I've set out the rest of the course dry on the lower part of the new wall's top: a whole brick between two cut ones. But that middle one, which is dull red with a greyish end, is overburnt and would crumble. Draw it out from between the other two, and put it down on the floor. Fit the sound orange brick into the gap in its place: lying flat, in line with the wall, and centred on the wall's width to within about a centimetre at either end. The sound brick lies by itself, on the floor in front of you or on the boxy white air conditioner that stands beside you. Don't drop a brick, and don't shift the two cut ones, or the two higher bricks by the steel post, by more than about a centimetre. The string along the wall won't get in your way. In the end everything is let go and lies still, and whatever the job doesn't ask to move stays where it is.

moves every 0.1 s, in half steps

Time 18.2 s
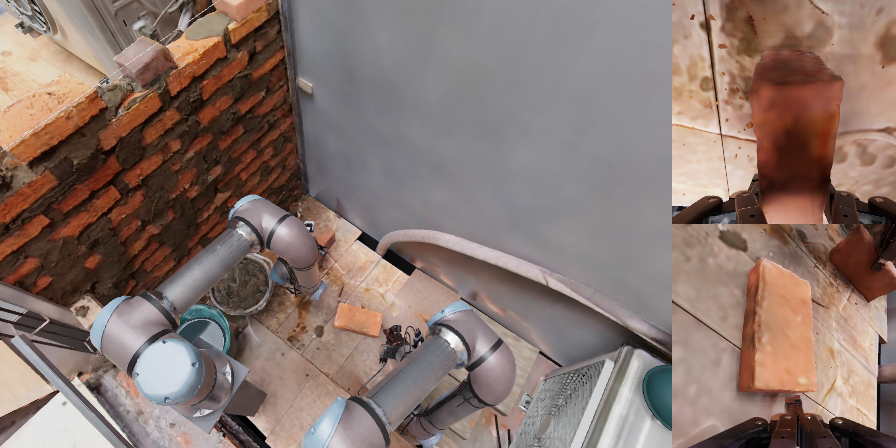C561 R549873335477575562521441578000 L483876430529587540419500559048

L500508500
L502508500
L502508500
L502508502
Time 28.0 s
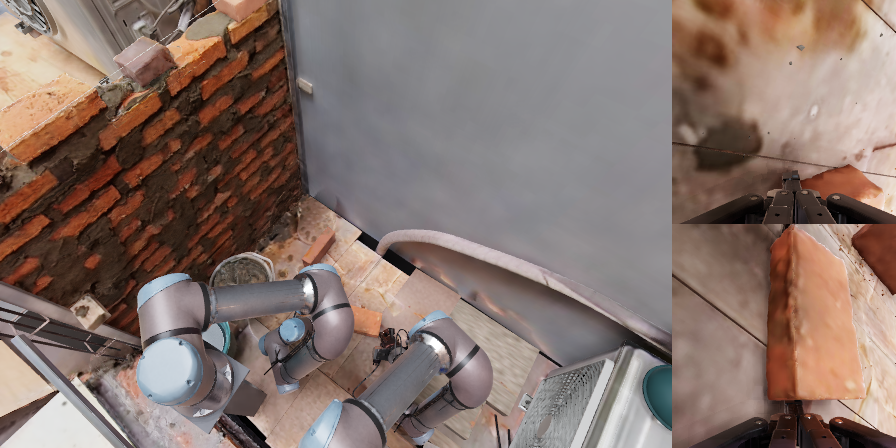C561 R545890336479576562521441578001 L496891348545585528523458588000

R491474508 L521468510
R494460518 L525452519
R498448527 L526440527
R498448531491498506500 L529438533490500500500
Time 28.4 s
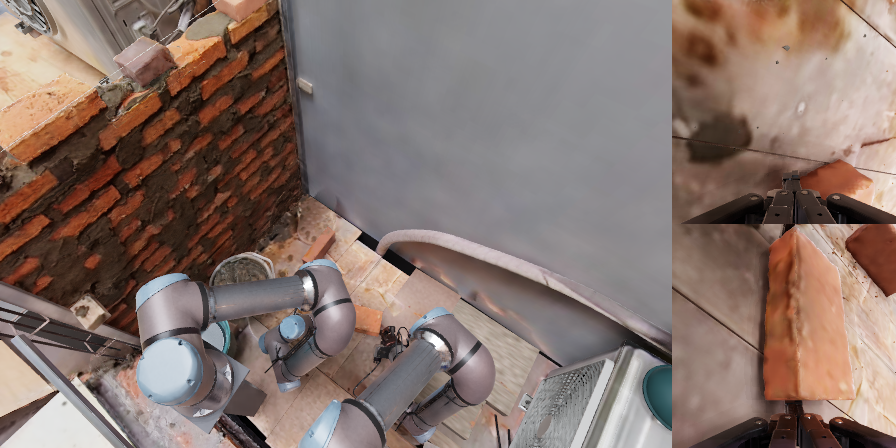C561 R546887337479576562521441578001 L497887350545585528524459588000

R499448535479498508500 L530440535480500502500
R496444540466498511500 L528450535467500507500
R494450540456498513500 L525456533455500509500
R493460536450498515500 L525460532449502511500
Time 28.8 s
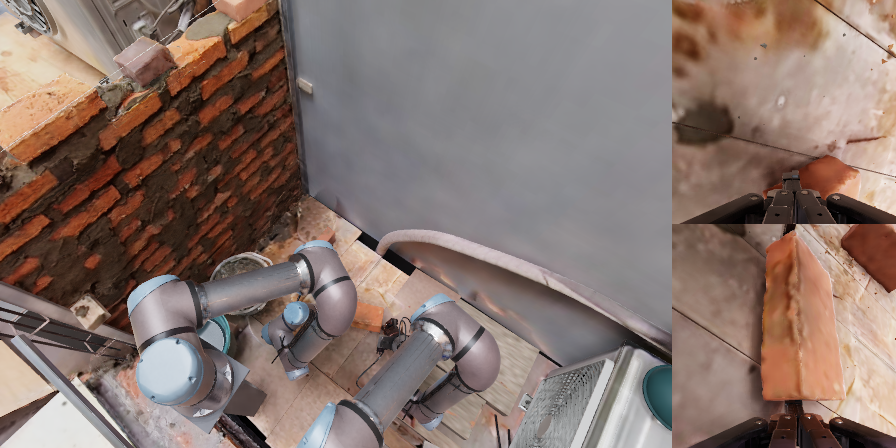C561 R547882341477580555522449583001 L498882354542589520524468591000

R493466534444498516500 L525462532445502510500
R493464542431498521500 L526464535443500510500
R491462543428498519500 L524466536443500510500
R490468539432498518500 L524470538441500510500
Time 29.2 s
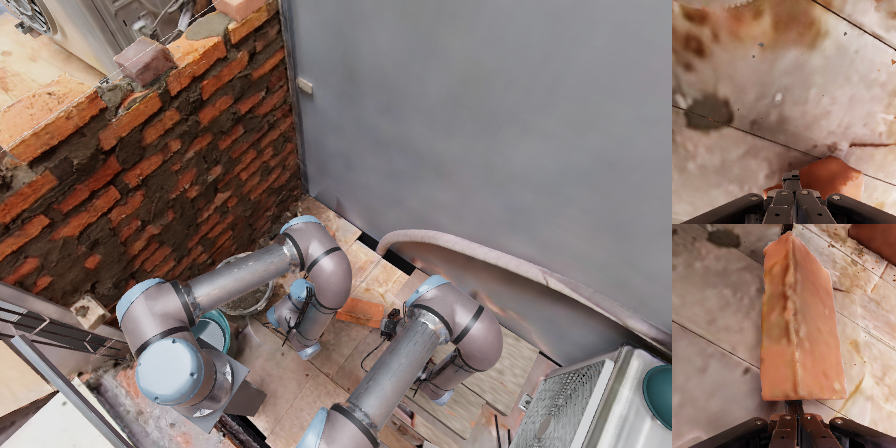C561 R548879345472589537524469592001 L499879357537593501525489596000

R491474537436498518500 L527470541437500511500
R494478538440498517500 L533466550421500515500
R499480543436498518500 L539458561417500515500
R496482550423498522500 L540458565412498517500
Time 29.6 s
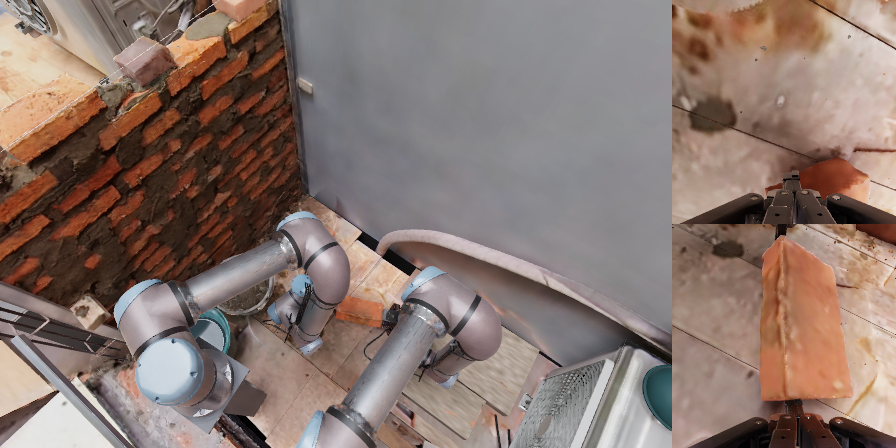C561 R548878347466592519525489596001 L498881357534594495526496596000

R499474562421496521500 L544458574396500522500
R499472551434498516500 L552448581398498520500
R501478543455498509500 L545444578415496514500
R502484538473498506500 L537446570435494510500
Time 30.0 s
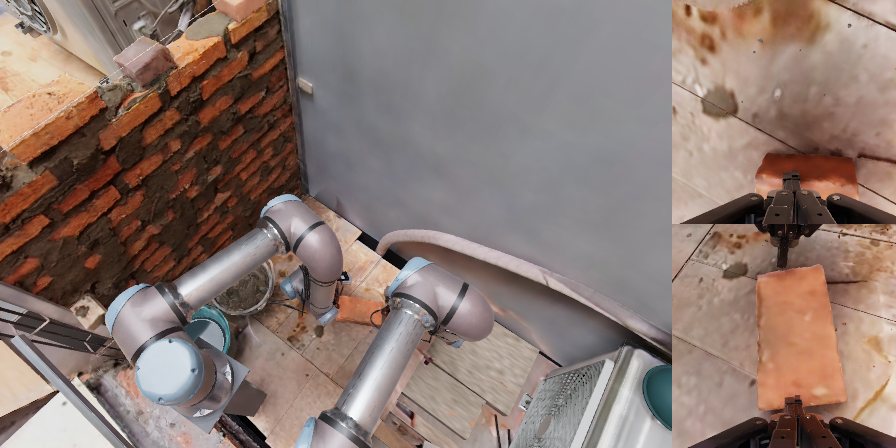C561 R548876353459591492524519595001 L502880363526590465526528592000

R503490534484500503500 L531454561456494505500
R503496534492500502500 L524470548476496501500
R502500530 L520482539488498501500
R499502525 L517490531494500499500
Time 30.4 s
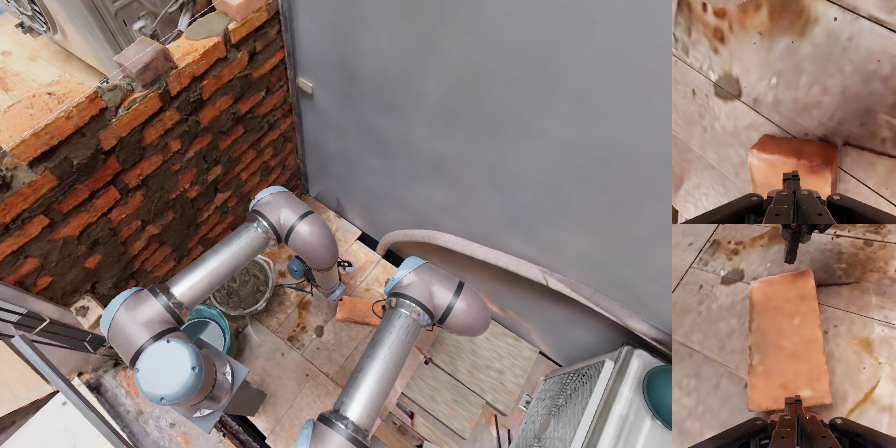C561 R549875357458590488524523594001 L505876368525585453523542588000

R496504519 L515494523
R495504517 L515496521
R495504517 L514498519
R495504517 L514498518
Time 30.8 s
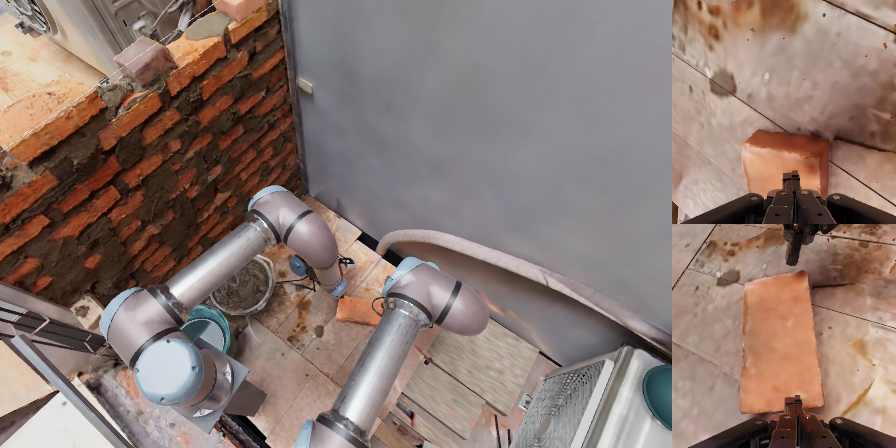C561 R548875359458590488524524594001 L507876371525584452524542587000

R495504515 L512500516
R495504515 L509502512
R495504513 L508502511
R495504513 L508502511
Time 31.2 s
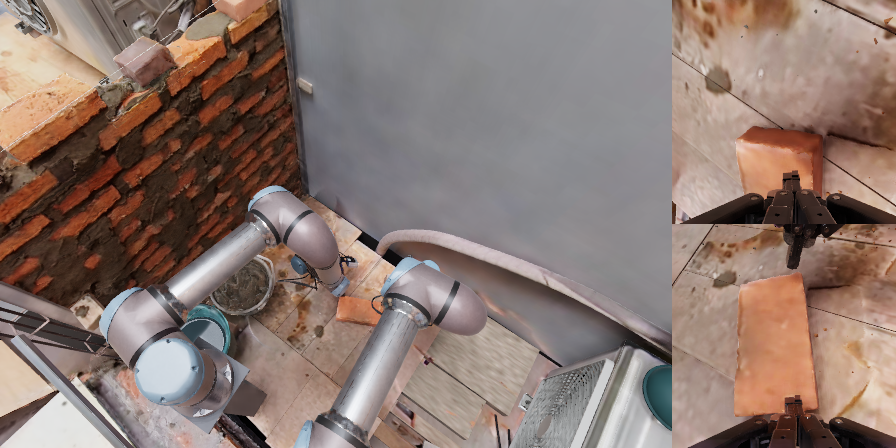C561 R548876361458590488524524594001 L508876372525584452524542587000

R494504511 L508502509
R494504511 L508502509
R494504509 L508502509
R494504509 L509502506
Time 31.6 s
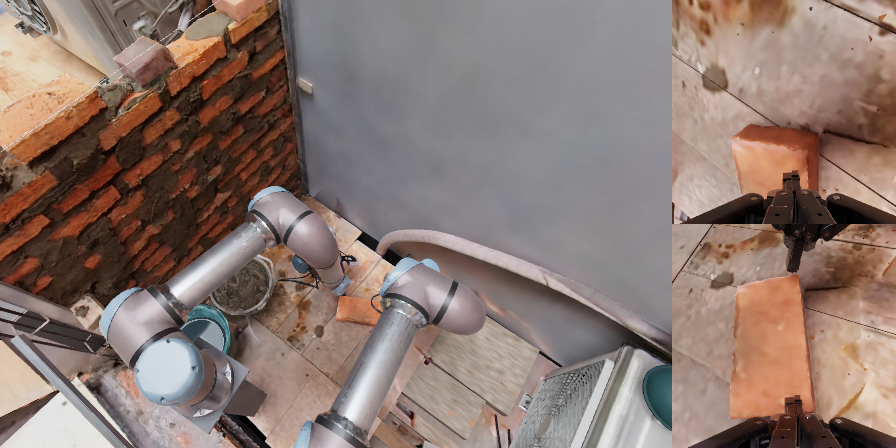C561 R548876362458590488524524594001 L509876373525584452524542587000

R494504509 L509502506
R492504510 L509502506
R492504510 L509502506
R492504510 L509502506
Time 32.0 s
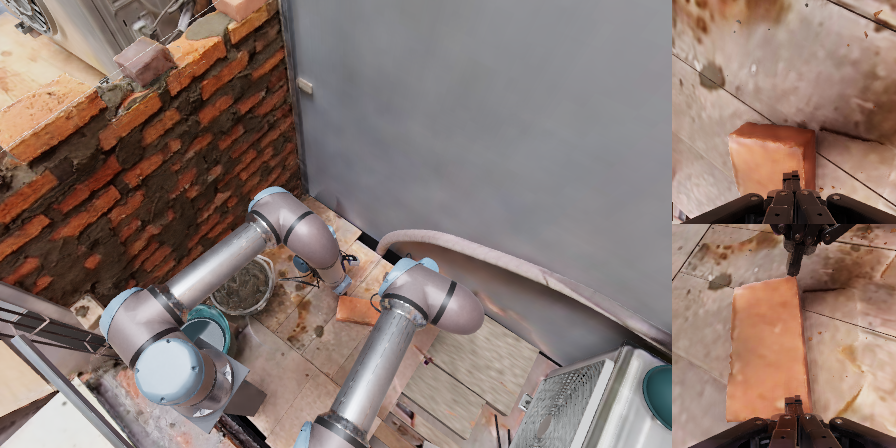C561 R547876364458590488524524594001 L510876374525584452524542587000

R494504509 L508502507
R494504509 L508502507
R495504507 L507500505
R493504508 L507500503
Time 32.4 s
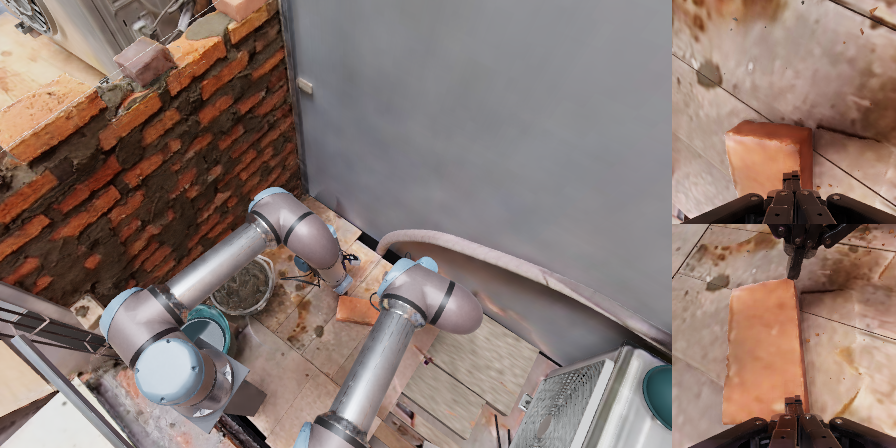C561 R547876365458590488524524594001 L511876375525584452524542587000

R493502506 L506500501
R493502504 L506500501
R494502501 L504500501
R494502501
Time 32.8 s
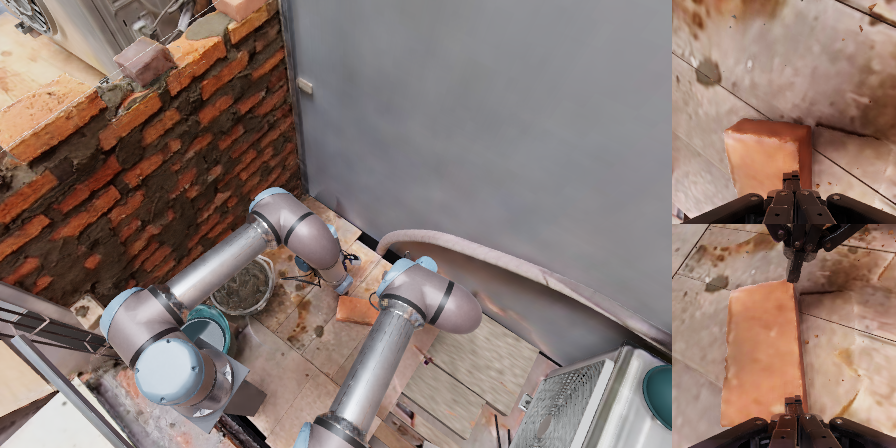C561 R546876365458590488524524594001 L511876375525584452524542587000

R496502501
R496502501
hold
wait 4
R503502493508498498500 L495502495508498498500
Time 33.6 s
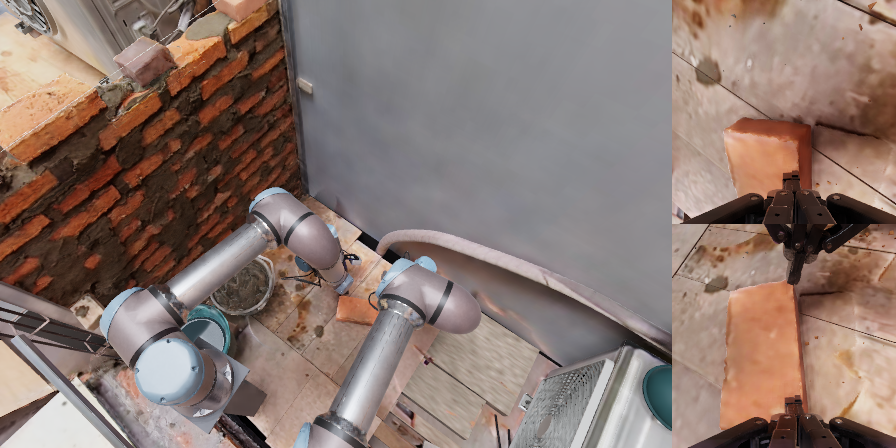C561 R546877365458590488524524594001 L512876375525584452524542587000

R506502489516498497500 L490502490518498496500
R509504476531496493500 L481504479535496493500
R515504466545496491500 L474504473551496489500
R520502461559496488500 L468502466566496484500
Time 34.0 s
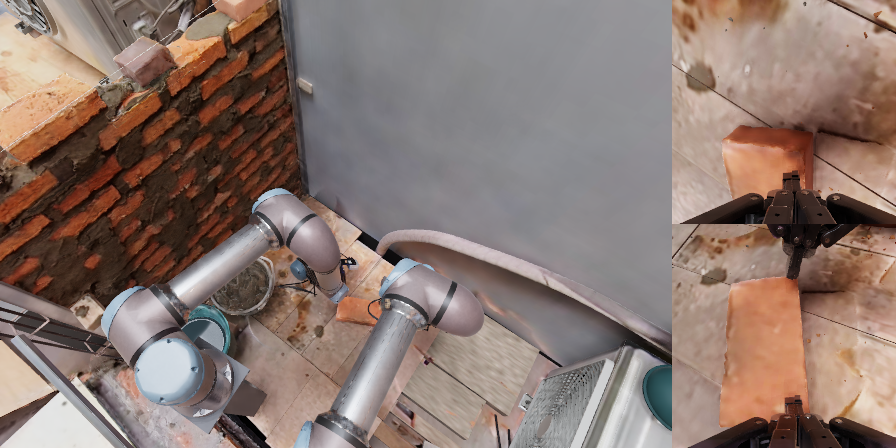C561 R546878363460591495523516596001 L510878373527588460524534591000

R523502452568496486500 L464500463576494482500
R525502446576496484500 L456500456584494480500
R524504438578494483500 L449500452588492479500
R523504436580494483500 L449498452592492479500
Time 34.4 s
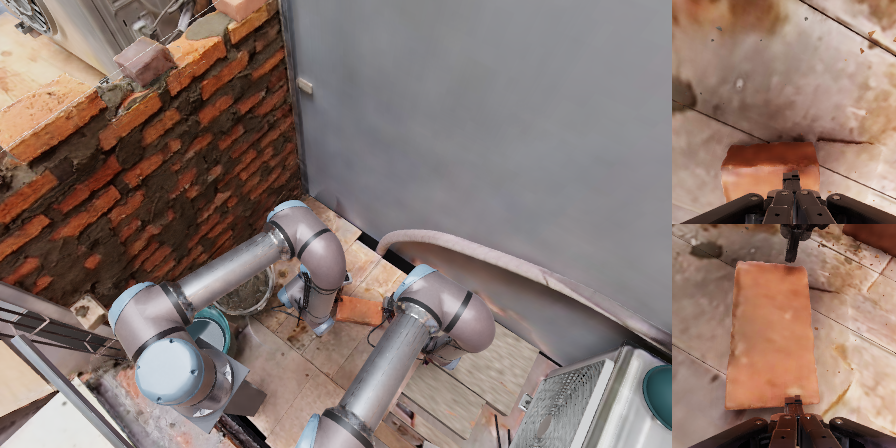C561 R549879358465591521521486597001 L505879368534593490523501597000

R523504436582494481500 L447496450592492479500
R520512441578494482500 L447494450594492478500
R517520445574494482500 L445494450591492477500
R509540457560496485500 L454516459581494479500
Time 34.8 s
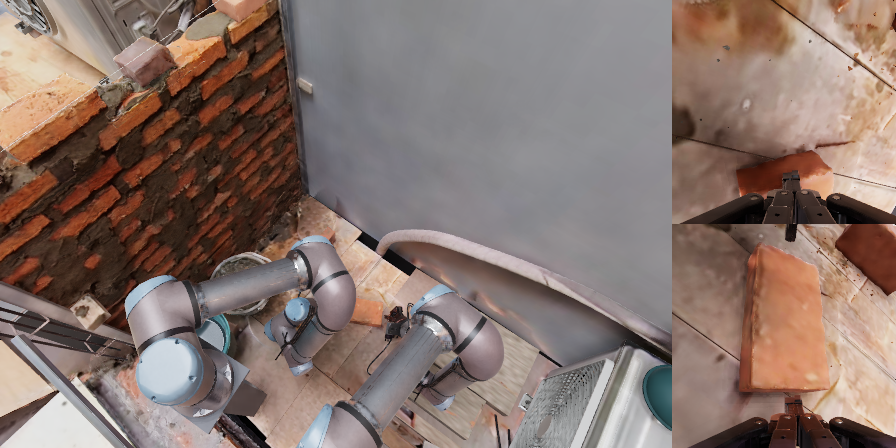C561 R552881350471580553516450585001 L499880361542585531519458589000

R506556468550496487500 L467540468570494481500
R498566480537498490500 L481562479554496485500
R494570489527498494500 L494576489541496489500
R485554495518498496500 L509562492527498492500
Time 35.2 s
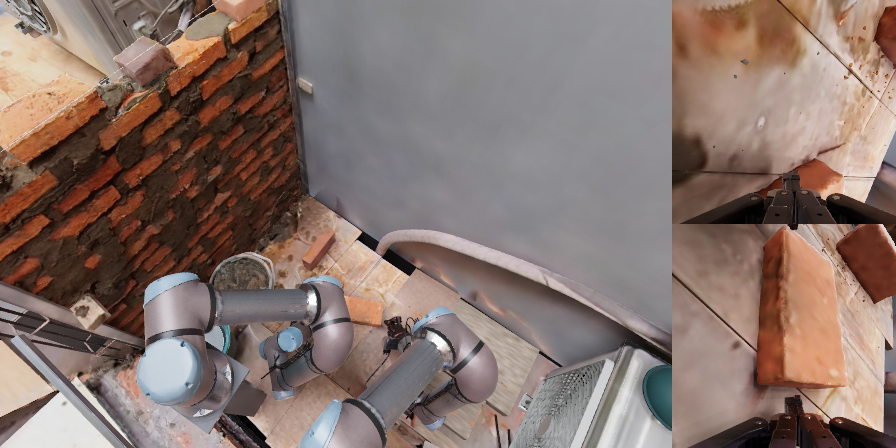C561 R552888347473570566513435575001 L496886358547572552514436576000

R480538500512500498500 L519544494515498495500
R482522502506500499500 L520526496508500498500
R486512503 L516512497
R492504502 L510506500
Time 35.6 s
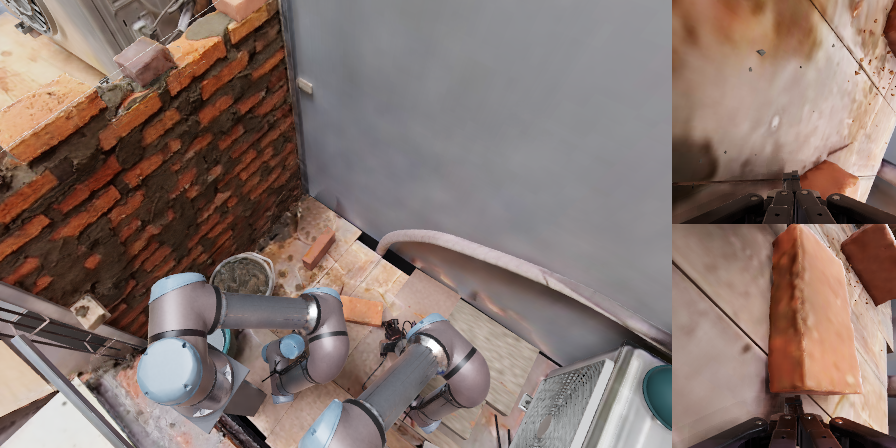C561 R550892347474568568512432573001 L498891358547568555513432573000

R496502501 L506502501
hold
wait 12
R488500502 L512500498
R486500503 L514500497
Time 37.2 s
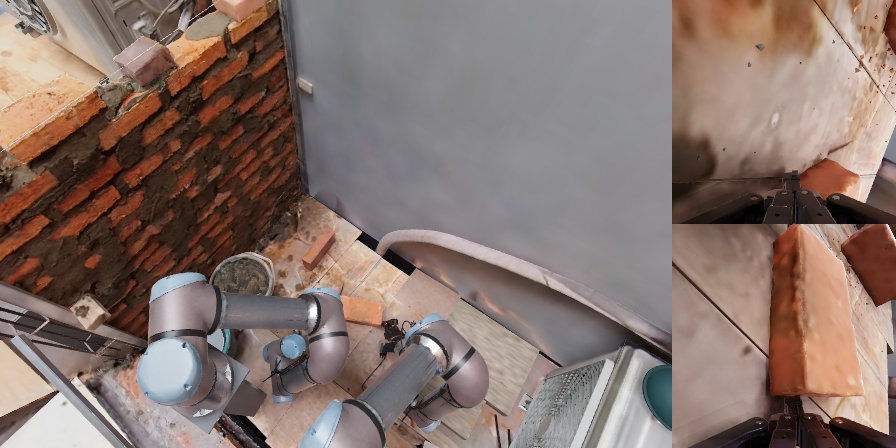C561 R549892347474568568512432573001 L499891358547568555513432572000

R486500503 L514500497
R486500503 L512500498
R488500501 L512500498
R488500501 L512500498
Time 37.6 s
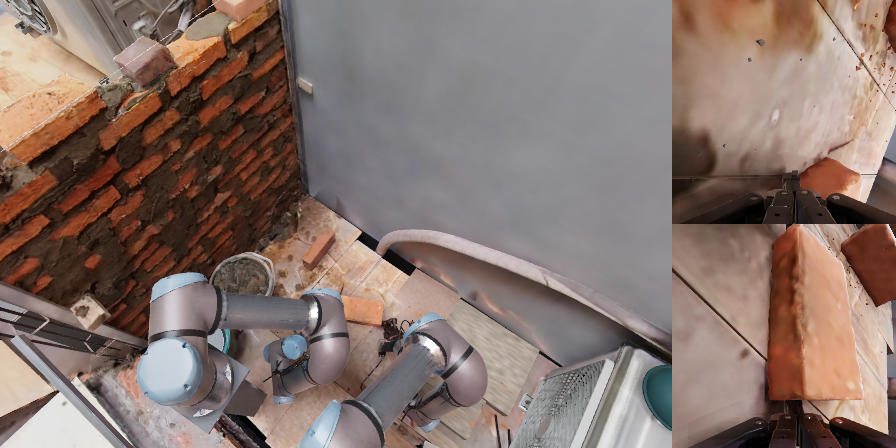C561 R549892348474568568512432573001 L499891358547568556513432572000

R488500501 L512500498
R487500499 L514500497
R487500499 L514498497
R487502499 L514498497
R485502499 L514498497
R485502499 L514498497
R485502499 L514498497
R485502499 L514498497
R485502499 L514498497
R485502497 L514498497
R485502497 L514498497
R485502497 L514498497
R485502497 L514498497
R485502497 L514498497
R485498497496498503500 L514494497495500497500
R485496499493498504500 L514492497491500498500
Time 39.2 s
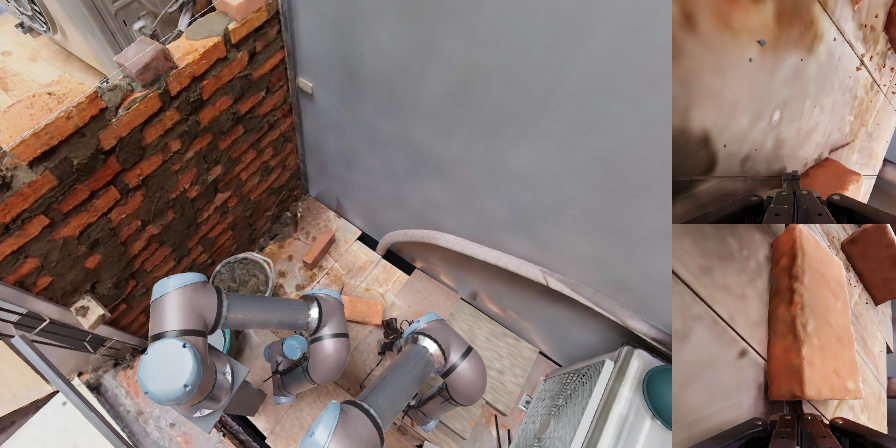C561 R549892348475569568512432573001 L499891358546569556513432573000

R485490499485498505500 L514488499484500499500
R488486502479498506500 L515482501478502501500
R489480504471498508500 L515476503470502502500
R489476506465498509500 L515472505464502504500
